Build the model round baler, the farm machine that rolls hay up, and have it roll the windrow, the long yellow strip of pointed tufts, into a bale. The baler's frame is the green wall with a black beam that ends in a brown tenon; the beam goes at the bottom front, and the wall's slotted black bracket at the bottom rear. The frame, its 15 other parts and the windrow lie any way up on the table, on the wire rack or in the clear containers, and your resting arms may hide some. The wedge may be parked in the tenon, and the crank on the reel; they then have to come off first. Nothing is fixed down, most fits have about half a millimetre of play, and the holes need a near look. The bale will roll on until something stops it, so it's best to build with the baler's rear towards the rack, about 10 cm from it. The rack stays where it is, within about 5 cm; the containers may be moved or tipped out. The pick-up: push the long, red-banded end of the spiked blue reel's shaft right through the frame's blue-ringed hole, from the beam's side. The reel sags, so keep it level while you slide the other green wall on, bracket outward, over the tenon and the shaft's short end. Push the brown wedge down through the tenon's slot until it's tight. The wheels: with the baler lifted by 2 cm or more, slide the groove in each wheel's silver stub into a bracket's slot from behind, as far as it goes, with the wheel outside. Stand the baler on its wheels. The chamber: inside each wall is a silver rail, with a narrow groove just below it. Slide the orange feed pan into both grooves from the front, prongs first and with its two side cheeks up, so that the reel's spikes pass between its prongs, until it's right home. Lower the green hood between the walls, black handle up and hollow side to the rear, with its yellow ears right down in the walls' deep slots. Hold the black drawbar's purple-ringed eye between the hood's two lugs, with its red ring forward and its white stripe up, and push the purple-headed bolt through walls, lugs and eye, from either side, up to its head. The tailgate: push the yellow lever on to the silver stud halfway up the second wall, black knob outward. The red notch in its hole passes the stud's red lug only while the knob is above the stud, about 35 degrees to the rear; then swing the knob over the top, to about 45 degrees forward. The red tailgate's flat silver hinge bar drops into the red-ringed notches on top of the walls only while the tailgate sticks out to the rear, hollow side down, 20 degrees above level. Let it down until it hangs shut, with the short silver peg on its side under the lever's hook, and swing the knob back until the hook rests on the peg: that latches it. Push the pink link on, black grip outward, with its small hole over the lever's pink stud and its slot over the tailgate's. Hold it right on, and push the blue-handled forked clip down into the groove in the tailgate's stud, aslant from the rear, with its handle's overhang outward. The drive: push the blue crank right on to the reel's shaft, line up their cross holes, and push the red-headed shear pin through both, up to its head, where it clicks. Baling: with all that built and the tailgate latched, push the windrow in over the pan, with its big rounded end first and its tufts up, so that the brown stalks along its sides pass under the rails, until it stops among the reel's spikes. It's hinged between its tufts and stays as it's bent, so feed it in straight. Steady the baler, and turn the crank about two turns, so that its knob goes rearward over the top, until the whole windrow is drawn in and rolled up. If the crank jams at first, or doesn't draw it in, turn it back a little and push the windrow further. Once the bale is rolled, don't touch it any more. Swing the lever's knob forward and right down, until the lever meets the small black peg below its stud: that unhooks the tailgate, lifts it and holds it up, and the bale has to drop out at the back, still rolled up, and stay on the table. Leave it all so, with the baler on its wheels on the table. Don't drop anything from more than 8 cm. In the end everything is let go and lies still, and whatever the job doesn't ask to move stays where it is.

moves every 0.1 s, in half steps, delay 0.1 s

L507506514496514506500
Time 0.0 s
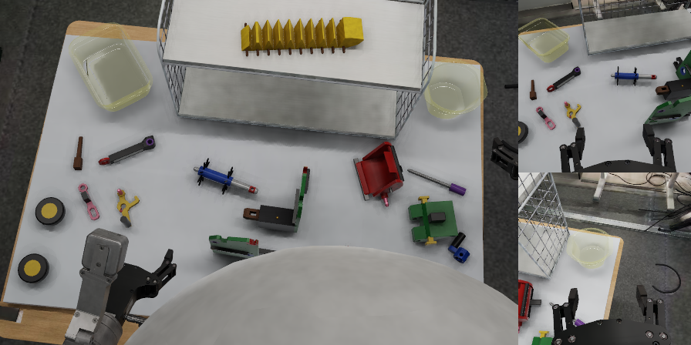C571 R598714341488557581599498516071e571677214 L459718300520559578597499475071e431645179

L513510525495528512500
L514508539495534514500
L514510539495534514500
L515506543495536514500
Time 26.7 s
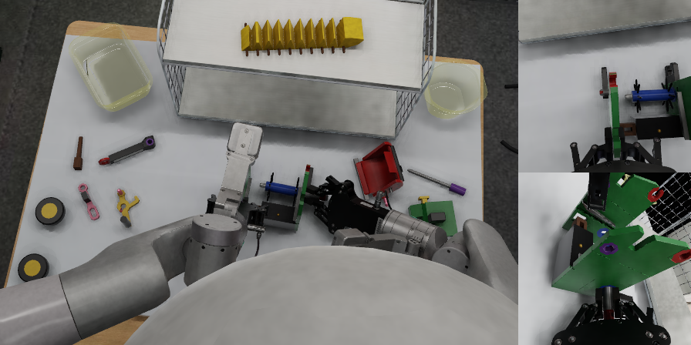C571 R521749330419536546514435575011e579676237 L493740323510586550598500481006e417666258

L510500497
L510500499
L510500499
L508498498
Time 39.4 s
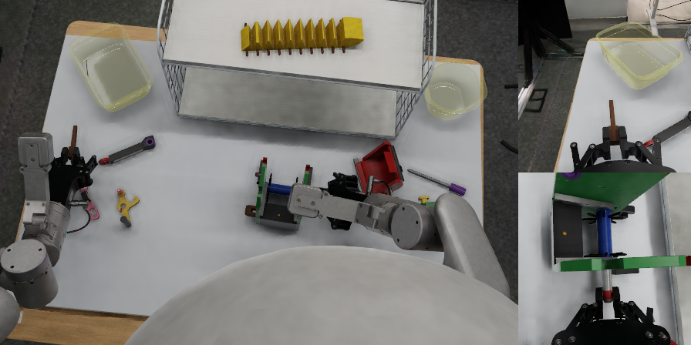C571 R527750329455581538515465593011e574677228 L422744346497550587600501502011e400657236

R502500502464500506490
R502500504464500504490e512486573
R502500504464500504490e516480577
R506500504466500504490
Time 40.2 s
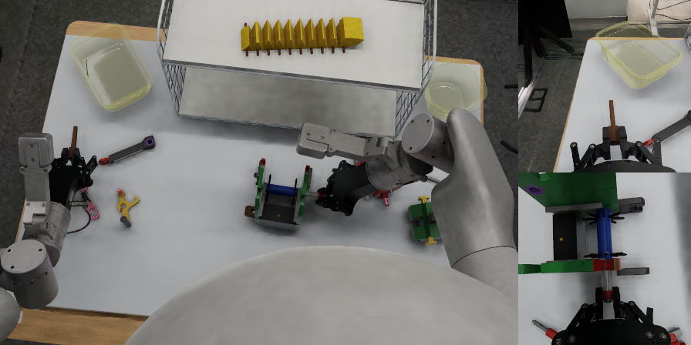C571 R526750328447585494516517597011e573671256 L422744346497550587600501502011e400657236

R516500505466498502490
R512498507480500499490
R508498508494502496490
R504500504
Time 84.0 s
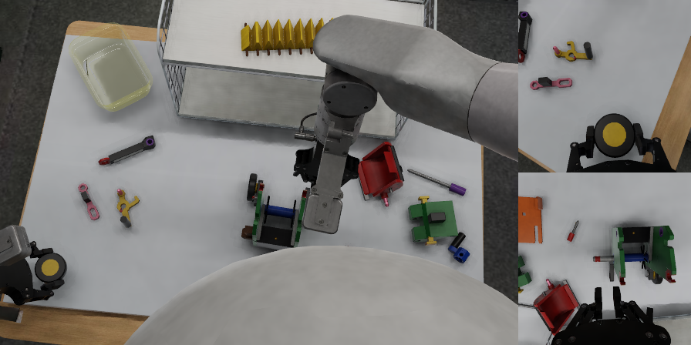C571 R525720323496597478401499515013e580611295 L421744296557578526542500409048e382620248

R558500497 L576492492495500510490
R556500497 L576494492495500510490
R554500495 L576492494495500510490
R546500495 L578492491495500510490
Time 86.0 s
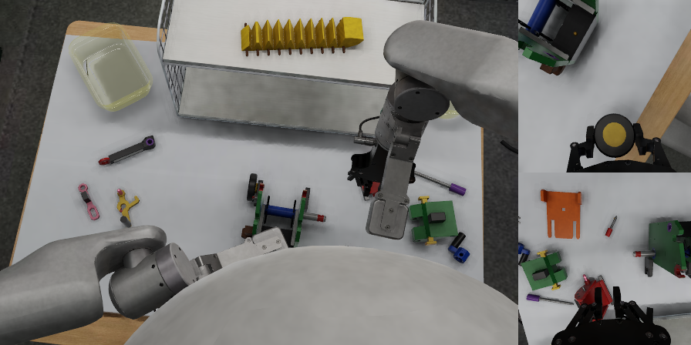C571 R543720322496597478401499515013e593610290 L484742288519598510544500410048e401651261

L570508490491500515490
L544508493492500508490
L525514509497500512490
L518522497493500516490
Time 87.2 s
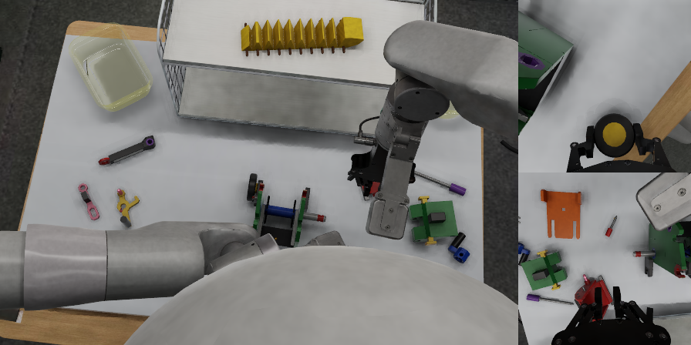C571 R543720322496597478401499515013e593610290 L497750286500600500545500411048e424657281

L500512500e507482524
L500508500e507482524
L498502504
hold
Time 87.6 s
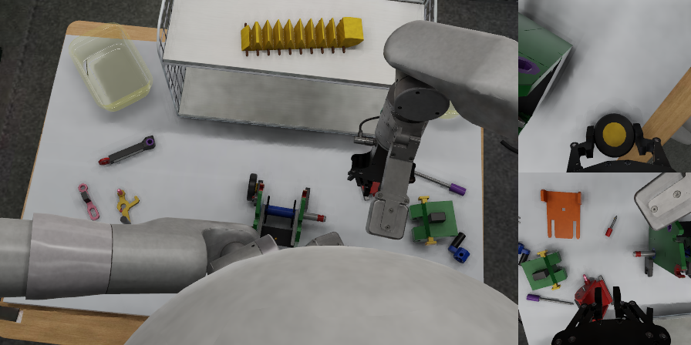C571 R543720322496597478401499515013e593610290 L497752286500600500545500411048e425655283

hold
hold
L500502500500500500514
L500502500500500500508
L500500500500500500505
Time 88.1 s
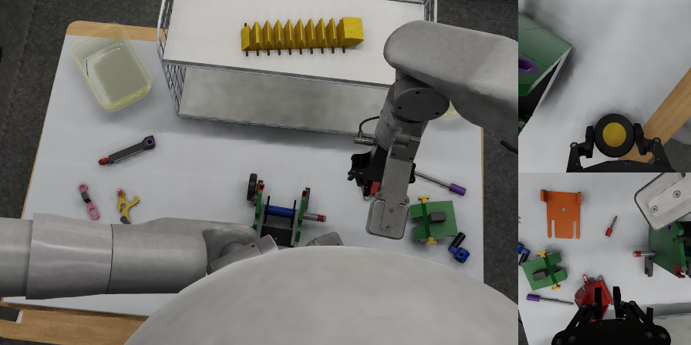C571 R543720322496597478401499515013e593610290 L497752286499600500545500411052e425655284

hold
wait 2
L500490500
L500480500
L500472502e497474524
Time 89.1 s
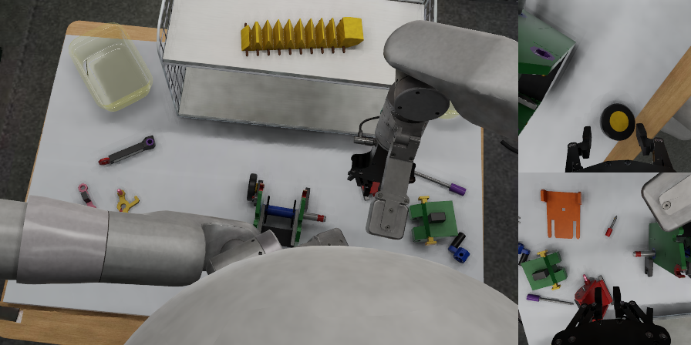C571 R543720322496597478401499515013e593610290 L497744285499600500545500411055e424649288

L440490509e452454507
L444498505e465454512
L447496511
L436498508
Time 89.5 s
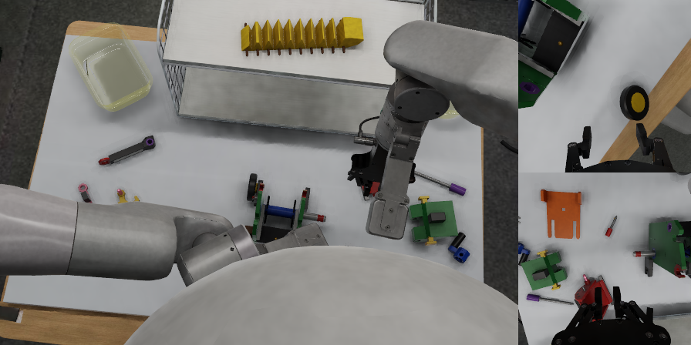C571 R543720322496597478401499515013e593610290 L488742287500600500545500411055e417642289

L422500507
L452498503
R483498487500510500500 L454498505e474464498
R466498474498520500500 L440498505e465456492
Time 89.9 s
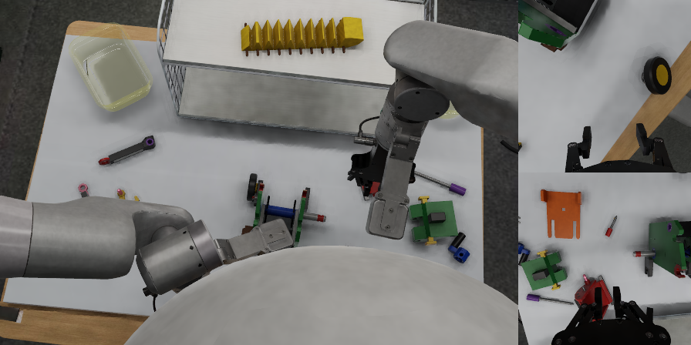C571 R543720322496598478401499517013e593610290 L477742288500600500545500411055e408637286

R458496464498522502500 L420498511
R475498479500512502500 L452500505
R471498476498514502511 L454500503
R458500468498522500511 L442498505
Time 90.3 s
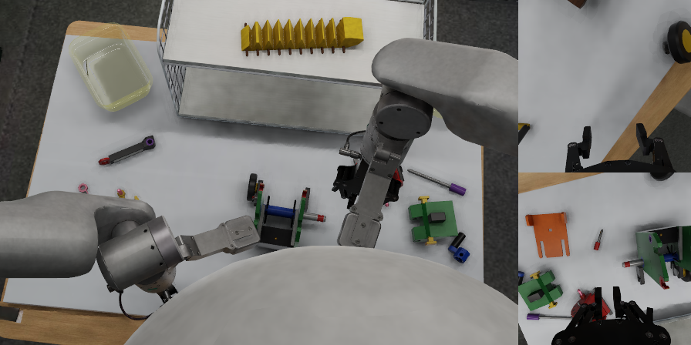C571 R536720316492597479405499530014e594610290 L465742289500600500544500410055e402630283

R449500457498522500508 L422498507
R468500472498512500500 L454498505
R466502472498512502520 L454498503
R454506467500522502520 L440500505
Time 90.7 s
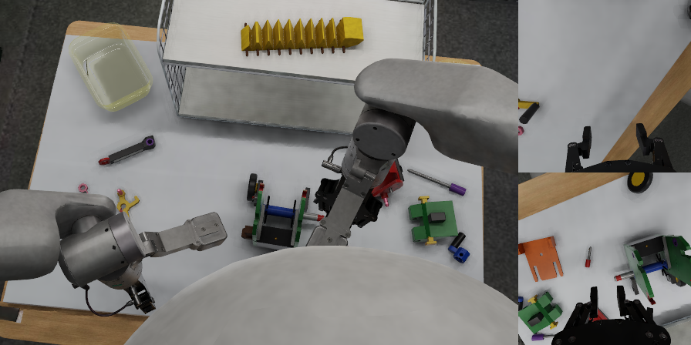C571 R529720311490597479410499543026e593610290 L454742291499600500544501410055e396624278

R443508453498524502513 L422500507
R464504470498512502500 L452500507
R466508472498512502520 L452498507
R458512468500520502520 L440498505
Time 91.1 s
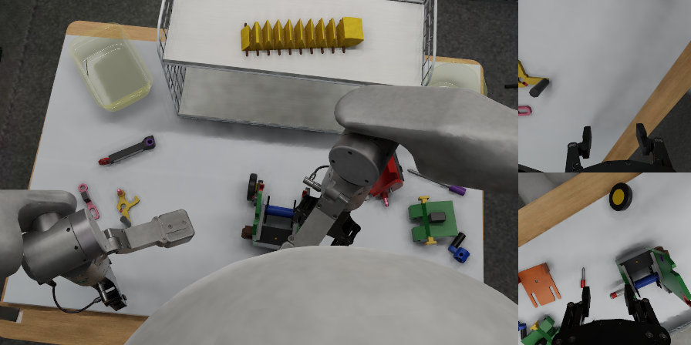C571 R521721304486597481416499555045e593613290 L443742291500600500544500410055e391619273

R447514455498522502513 L420500509
R466508470498512502500e496528498 L452500505
R464516468498516502500e494536496 L454500507
R454526463498528500500 L444500505
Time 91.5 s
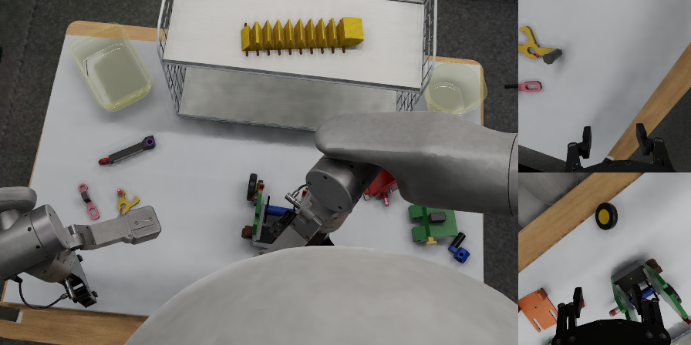C571 R514723299483597483425498566061e591618290 L432742293500600500544500410055e387616267

R458522460496522502500 L444500505e484494463
R462526466496520502500 L460498504e486500469
R466532474498524502500 L468500502
R468532470498520502500 L470502502
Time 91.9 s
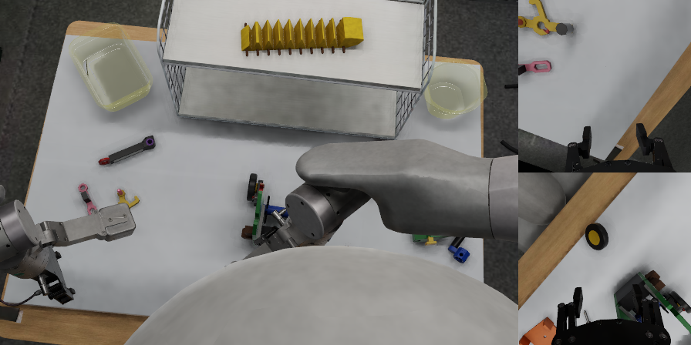C571 R507728293480597485438499579061e589625290 L423741294500600500544500410055e385614262

R479520479498512500500 L482500501
R485518487498510500500 L492500500
R488520495498512502500
R492522492498510502500
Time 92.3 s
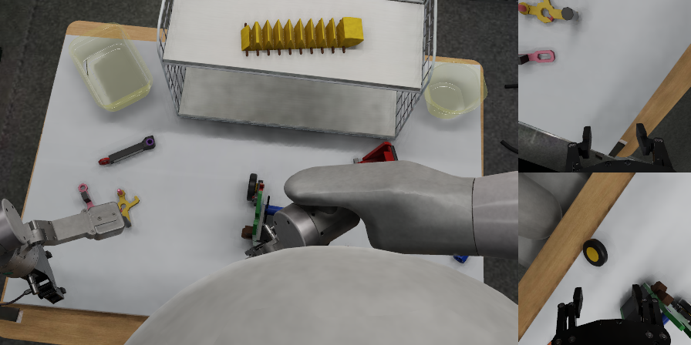C571 R503733290478597487446499584061e588631288 L420742294499600500545501411055e384614261

R492518494500508500500
R494514496500508500500
R492512496498508500500
R494512496498508500500
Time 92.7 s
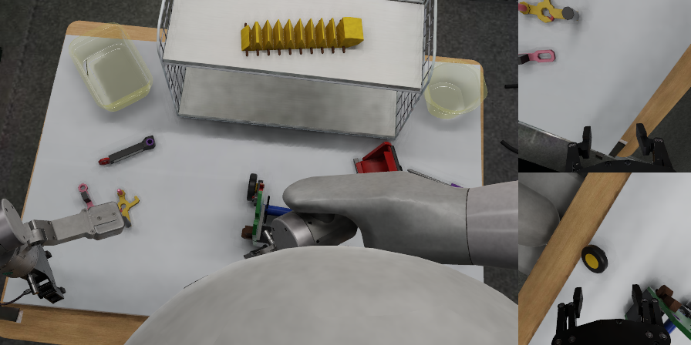C571 R502736289477597488452500587061e587634287 L420742294499600500545501411055e384614261

R492512498500506502500
R494510496500504502500
R498506498
hold
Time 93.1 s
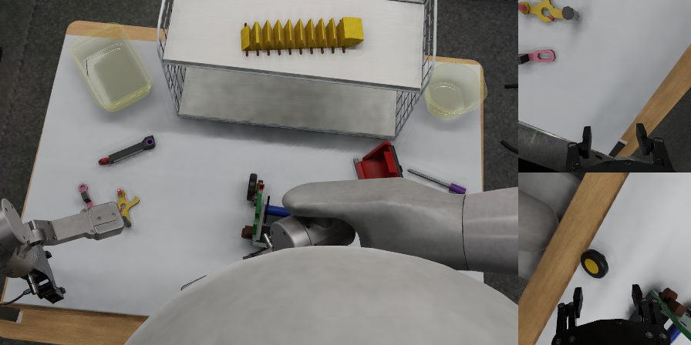C571 R501738288476596488455500589061e587636286 L420742294499600500545500411055e384614261

hold
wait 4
R500498494500514500500
R501496486500528500500
R502494474498532500500
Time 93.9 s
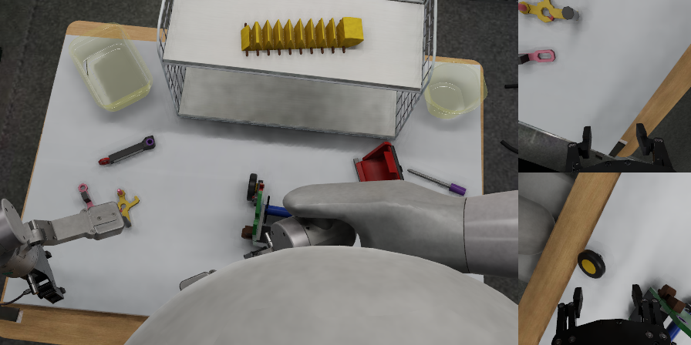C571 R501738289475596491462499592061e588638285 L420742294499600500545500411055e384614261

R504494472498532500500
R502494474498532500500
R502494474498530500500
R501496478498518502500
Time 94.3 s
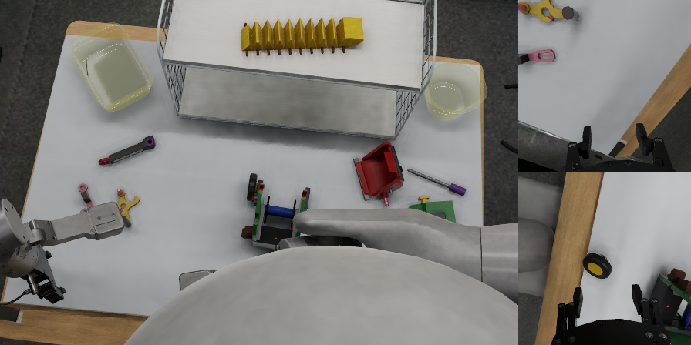C571 R502737285474597497484499599061e593645278 L420742294499600500545500411055e384614261

R501500480496520502500
R501502484498528500500
R497510482498530500500
R495514480496526502500
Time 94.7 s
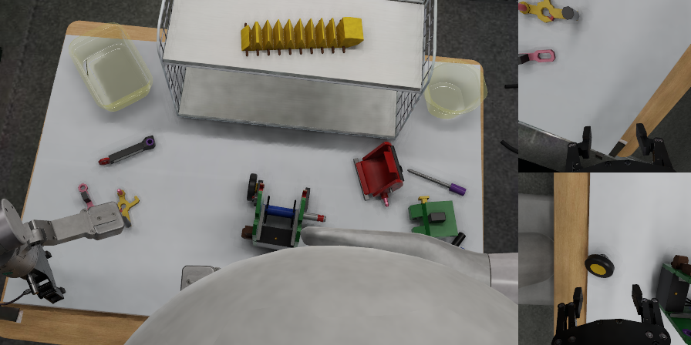C571 R502736283474597502502498600061e595652270 L420742294499600500545500411055e384614261

R495514484496520502500e498528468
R499508488498510500500e499510488
hold
hold
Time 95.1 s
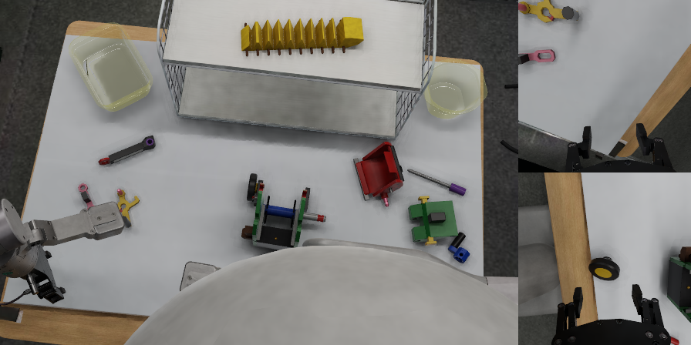C571 R501738282474596504514500599061e595657264 L420742294499600500545500411055e384614261

hold
hold
R500500498494512502500
R502498498488526505500
R506498500484532505500
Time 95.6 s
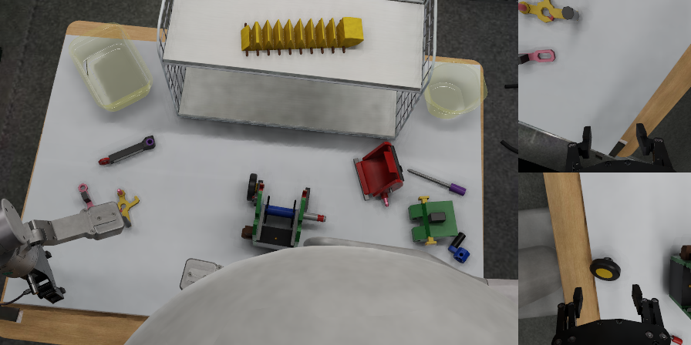C571 R501738281473596503519502598061e595658262 L420742294499600500545500411055e384614261

R508500498484534505500
R508498502486534505500
R510498501486532505500
R510498503486532505500
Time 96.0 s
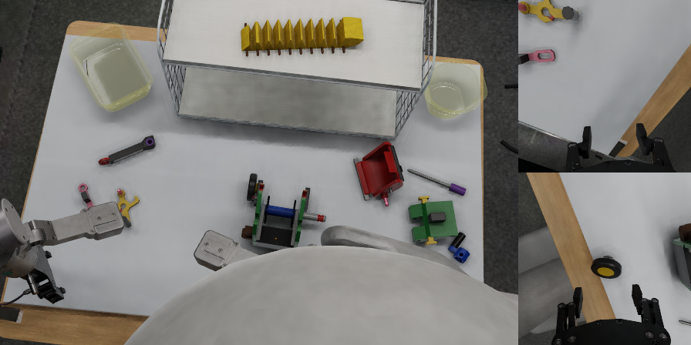C571 R502737281469595500541514590061e596663255 L420742294499600500545500411055e384614261

R508498502486532505500
R506502500486532505500
R506502498486532505500
R504506496484532505500e502508474
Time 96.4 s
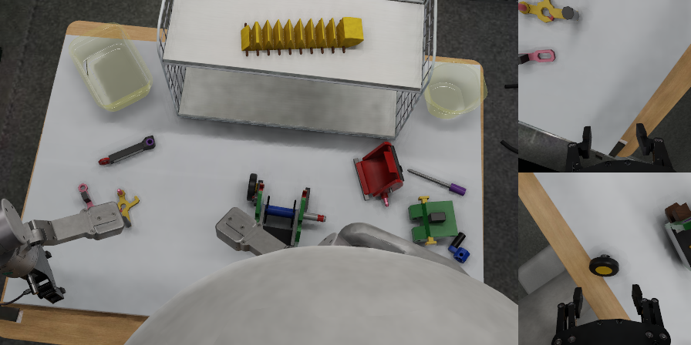C571 R503736282465594498560524577061e596666247 L420742294499600500545500411055e384614261

R498506496484532507500e505502484
R502512506488532505500
R502514504486532505500
R500510498490520503500
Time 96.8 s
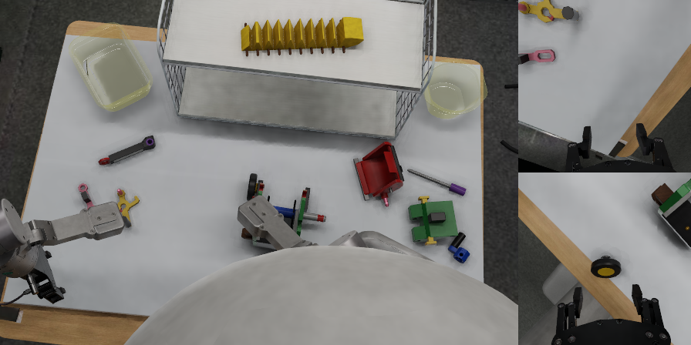C571 R503737282461592497574534558061e596668243 L420742294499600500545500411055e384614261

R498504498498506500500e504496508
Re509492514
R506500508
R504500506
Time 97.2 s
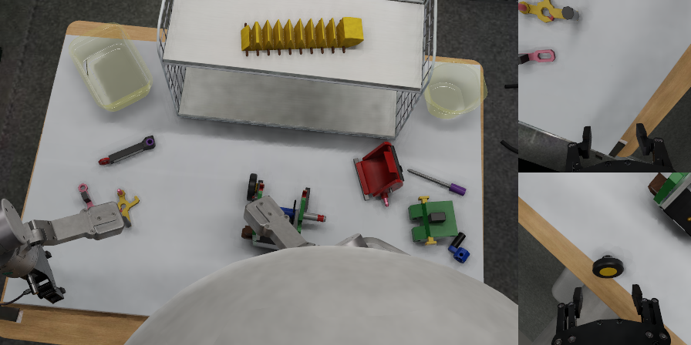C571 R502738281460591496577536553061e596668242 L420742294499600500545500411055e384614261

hold
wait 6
R494510500
R490520499
R484536499
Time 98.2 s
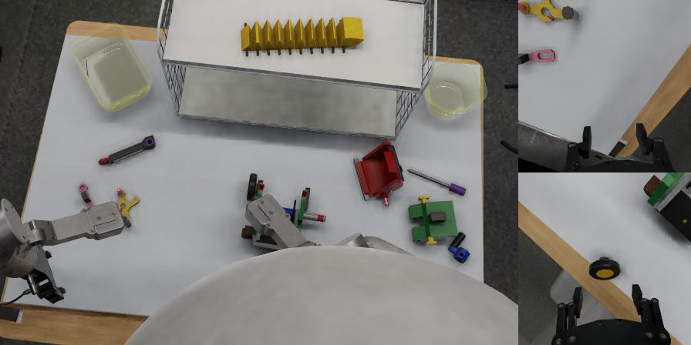C571 R503740282460592497577535553061e596668243 L420742294499600500545500411055e384614261

R478544499500502500500e490496529
R480542499e490496531
R484534501
R486526501500500500493
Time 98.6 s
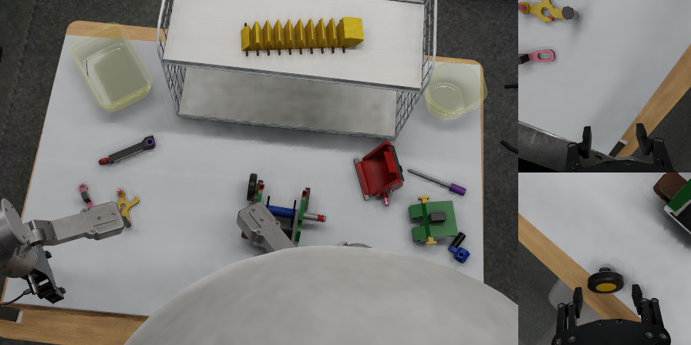C571 R499748281460592498578535553061e594668246 L420742294499600500545500411055e384614261

R488520497500500502493
R494510500500500500475
R498504498498500500478e499496510
R496500498498500500486e501496510
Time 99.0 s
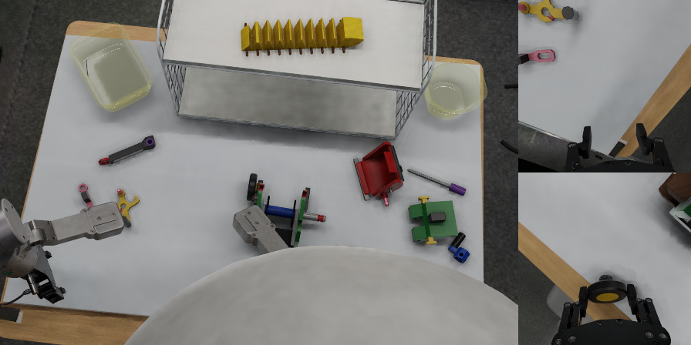C571 R498751281460592498577535553048e592668247 L420742294499600500545500411055e384614261

R500500502500500500488
R500500502500500500488
R500500500500500500488
R500492500
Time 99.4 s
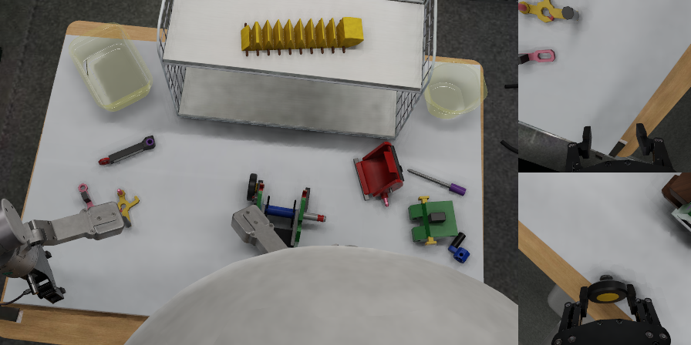C571 R497751281460592498577535553047e592668248 L420742294499600500545500411055e384614261

R500482500
R500460500
R500442500
R498460500
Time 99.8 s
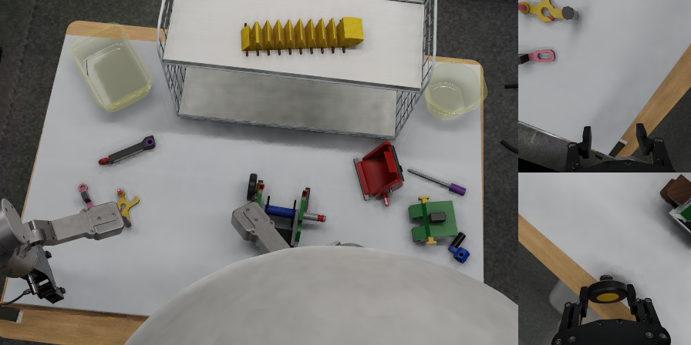C571 R498746281460592497578535552047e593667248 L420742294499600500545500411055e384614261

R498486500e506494508
Re504494508
hold
hold
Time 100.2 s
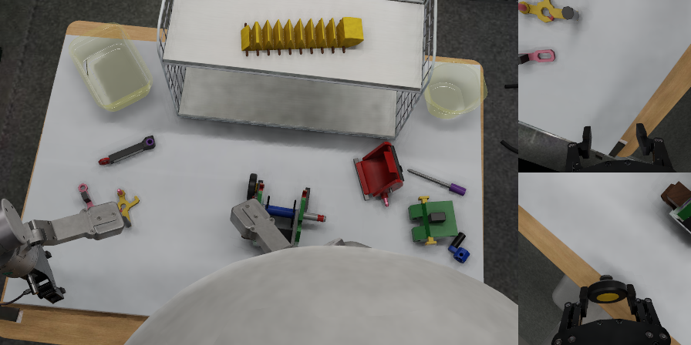C571 R497742281460592497577535552047e595666249 L420742294499600500545500411055e384614261

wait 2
R507476516510494501490
R516450531522488501490
R516454529518488501490
R516456529520488501490
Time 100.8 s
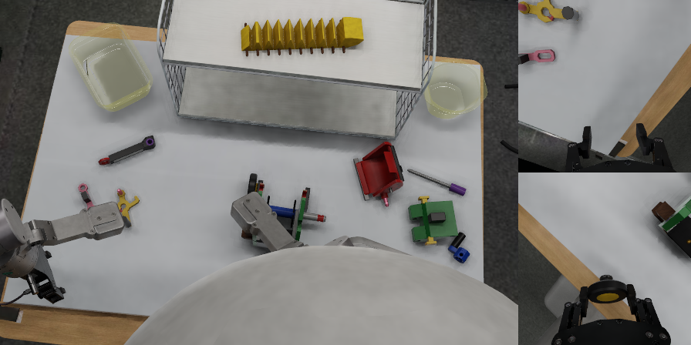C571 R499736285459591503575531559047e598664250 L420742294499600500545500411055e384614261

R520450539526486500490e536462528
R516458531520488501490e532462530
R520456541524486499490 L527482508504492498500
R523448547530482500490 L553464517508484494500
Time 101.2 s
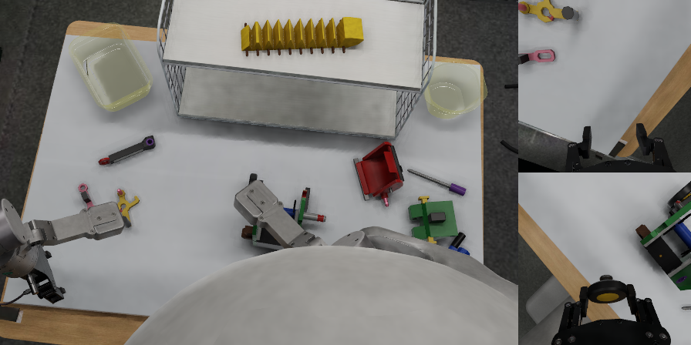C571 R502728291458590514569522570047e604658254 L420741294500600500546501411055e384614261

R523452545530482500490 L567456522510484491500
R522464539524486501490 L563460522510484493500
R518470533520488501490 L561464518510486493500
R520472535522488501490 L563466516510488493491
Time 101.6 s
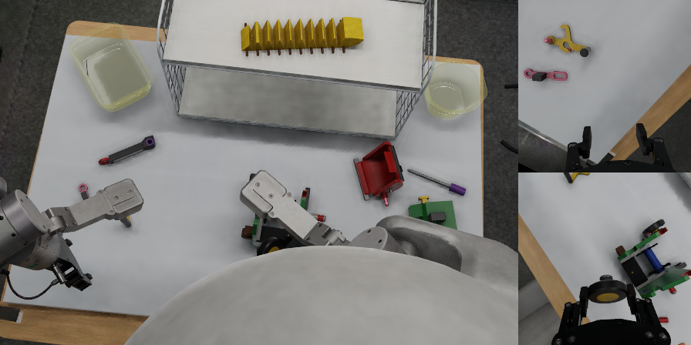C571 R506719299455586525560508580047e610651256 L432733298504600507557504418055e384613260

R520474535524486501490 L565466516508486494491
R520478533522488501490 L565468516508488496494
R520482535522488499490 L565470516508488496490e507520514
R518484535522486499490 L569472516508488494490e509524514
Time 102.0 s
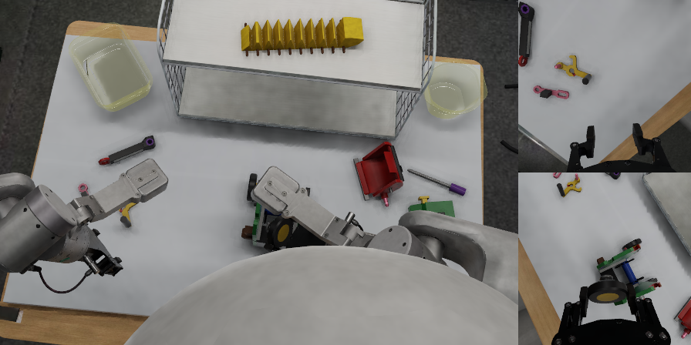C571 R509714306452580535552494585047e615645256 L444727302506599514566506425045e385615262

R518484533520486501490 L567474514508488494493
R520488535522488501490 L569474514508486494489
R522494537522488499490 L571474516510486493490
R522498533520488499490 L569476516510488493494
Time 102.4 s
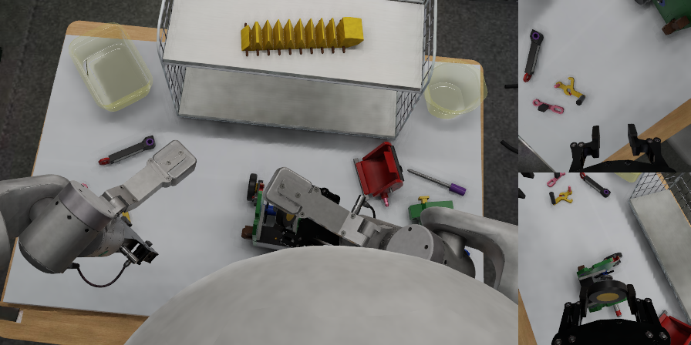C571 R512711313447574542543481588047e618639256 L457721305508598520574508434032e387619267

R522498535522488501490 L571478516508488492491
R522502535522488501490 L573480518510486491492
R522506533520490499490 L571482516510486493494
R522508533520488499490 L571486514508484494500
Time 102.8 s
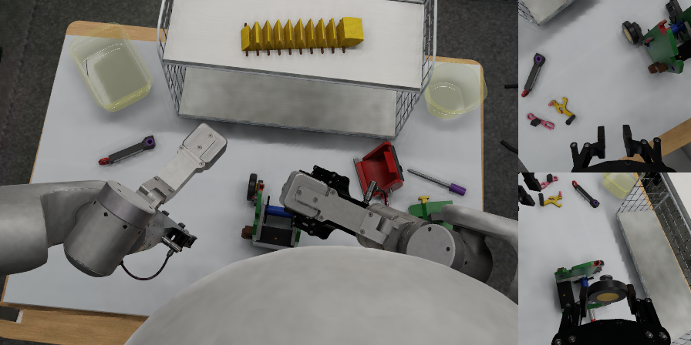C571 R515710320442566548535467587047e621636255 L471717309510596528582508443021e393624274

R520510533522486499490 L575488518510482491500e542548532
R522512535522488499490 L571490518510484491500e544548530
R522518535522488501490 L571500516510482491500
R524522539524486501490 L571506522512478491500
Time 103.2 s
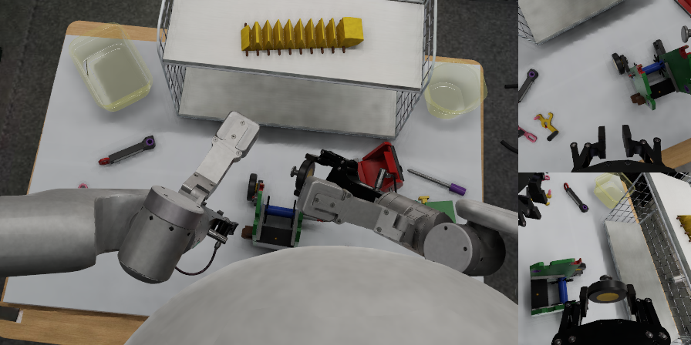C571 R518711326437557553527453584047e621636255 L484715313511593536589507455021e402633281

R520522531518490499490 L559508515510482491500
R518528533522488499490e488524501 L551520515510480491500
R516534541530482500490e478532505 L553534521513474489500
R525550547530482500490 L545550517513474489500
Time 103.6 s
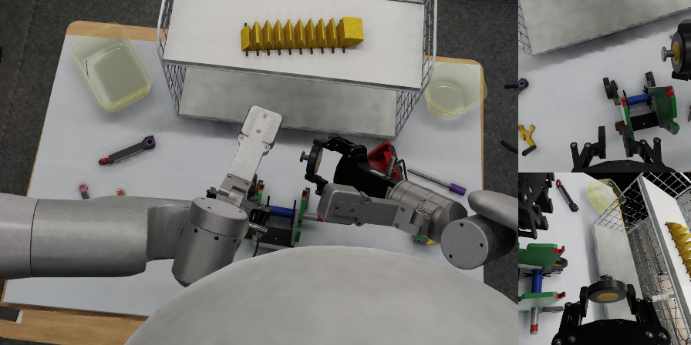C571 R522715334431547555519438576047e619638256 L496718318510588546595504471021e412642285

R525552547530482500490 L529562514512474491500e546546495
R521554543528484500490 L510542503506484496500
R516550535522486501490 L504514496
R510544527518488501490
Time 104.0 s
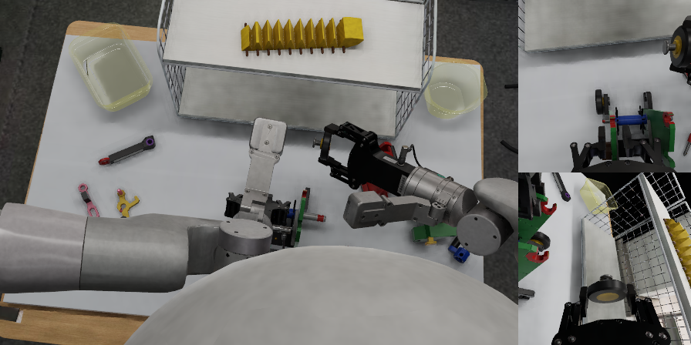C571 R527724343423534555511423563047e612645260 L501726321508584553599501485021e420649285

R505528516510494499490
R501524512506496500490
R503520512508494500490 Le503488512
R503524512508496500490 Le505486514
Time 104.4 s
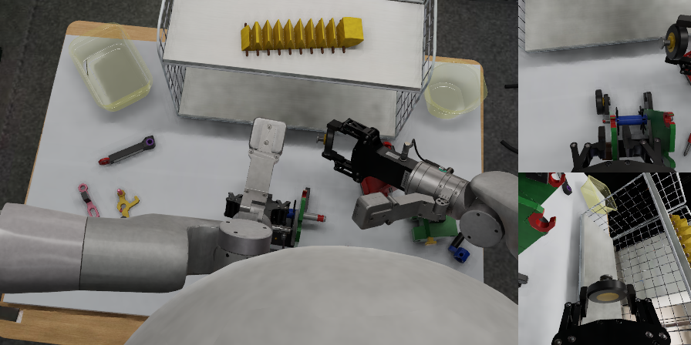C571 R529730347420529553507417556047e604651264 L500727320507585553599501485021e420649285

R501520510508496500490 L504498502
R500518506506496500490
R500514506504496500490
R500512506504496500490
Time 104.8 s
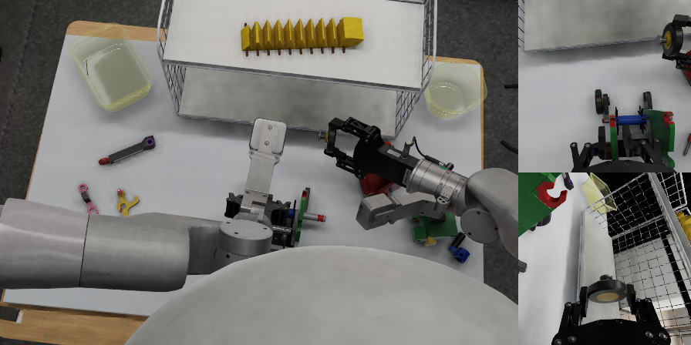C571 R530732349419526553506415552047e599653266 L501726321508584553599501485021e420648287

R498512506 Le503484514
R498514504504498500490 Le505484516
R498510502 L500498504
R498506500
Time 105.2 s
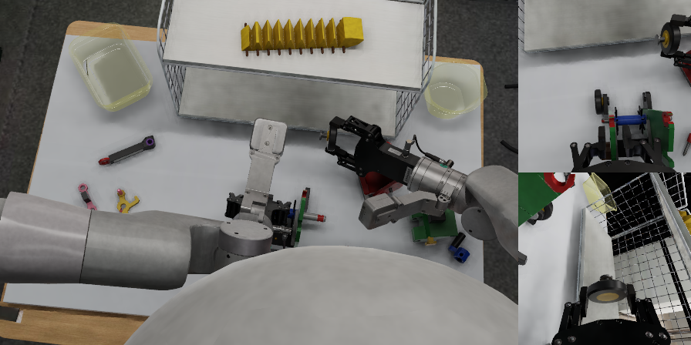C571 R531734350418525552506414550047e594655267 L501726321508584553599501485021e421646288

hold
hold
hold
hold
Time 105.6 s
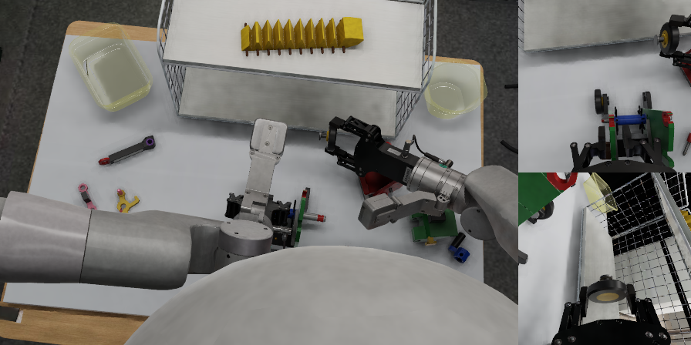C571 R531734350418525552506413550047e593656267 L501726321508584553599501485021e421646288

hold
hold
L498508506
L499516512
L499512510
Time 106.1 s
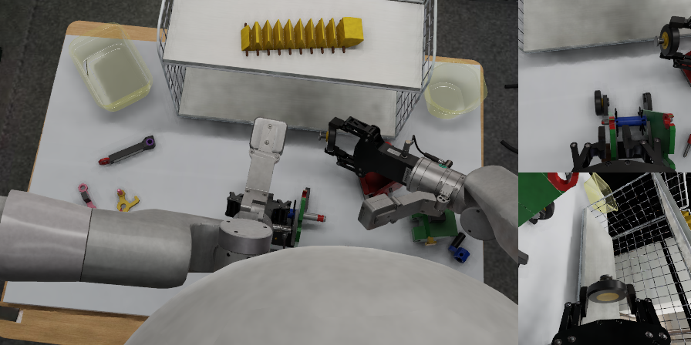C571 R530735350418525552505413550047e593656267 L501727322508584553599500485021e421646289

L500512506
L500516506
L498516506
L498514504e507492510
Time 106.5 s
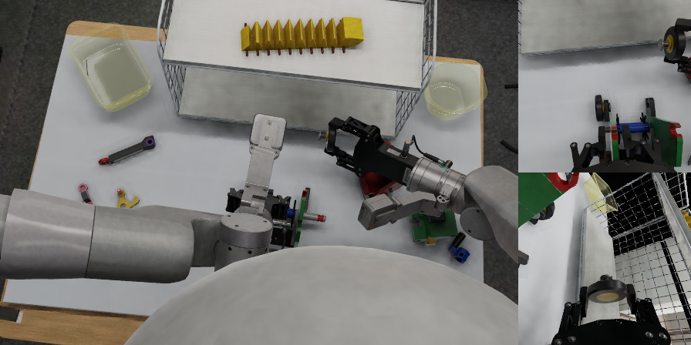C571 R530735350418525552505413550047e593656267 L501730324508584553599500485021e422646289

L500508502e507490512
L500504506
L500508506
L500512506
